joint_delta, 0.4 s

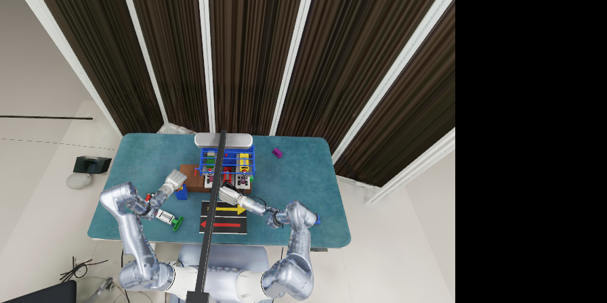R joints 65 -96 -1 -64 -95 57 -66, 474 -14 115, 67 -1 -74, 2 100 0, 27, tips -21 97 107, -39 120 132, -34 77 77, -48 82 64, -65 80 58. L joints -75 -65 21 -103 36 58 28, 456 250 111, 0 1 -100, 91 -42 -1, 12, tips -6 103 109, 12 111 143, 13 82 72, 32 78 72, 49 80 66. Camera -93 -35 1273, 56 3 -82, 5 -100 0

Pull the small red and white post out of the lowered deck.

R515455483607466525556499t500500499i500499500 L462476478461339544550488t500500500i500500500
